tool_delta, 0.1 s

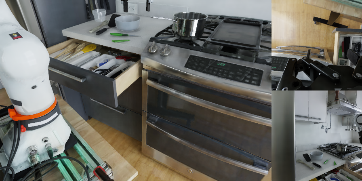R 1 144 692, 0 96 -27, -88 13 47, 91. Camera 363, -1 59 81, 100 1 0

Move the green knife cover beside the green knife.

R478524503506499474500
